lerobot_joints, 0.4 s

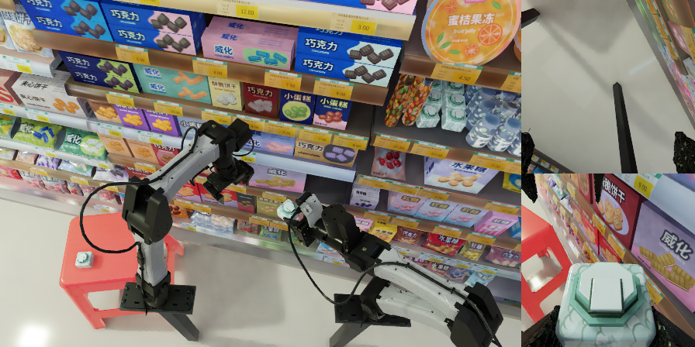R joints 51 48 29 -7 2 0, 203 -71 386, 60 67 -44, 75 -66 1, 52. L joints -32 106 100 -83 8 -78, 279 107 365, -7 -12 -99, 71 -70 3, 90. Camera -262 -10 1315, 54 3 -84, 6 -100 0
{"right_j1.pos": 51.1, "right_j2.pos": 48.1, "right_j3.pos": 28.8, "right_j4.pos": -6.6, "right_j5.pos": 2.0, "right_j6.pos": 0.4, "right_grip.pos": 55, "left_j1.pos": -32.4, "left_j2.pos": 106.1, "left_j3.pos": 99.8, "left_j4.pos": -83.4, "left_j5.pos": 8.1, "left_j6.pos": -78.0, "left_grip.pos": 96}

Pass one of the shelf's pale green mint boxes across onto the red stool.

{"right_j1.pos": 57.3, "right_j2.pos": 64.2, "right_j3.pos": 24.5, "right_j4.pos": 19.6, "right_j5.pos": 5.2, "right_j6.pos": 2.3, "right_grip.pos": 11, "left_j1.pos": -37.1, "left_j2.pos": 109.5, "left_j3.pos": 100.7, "left_j4.pos": -81.1, "left_j5.pos": 13.6, "left_j6.pos": -89.0, "left_grip.pos": 95}
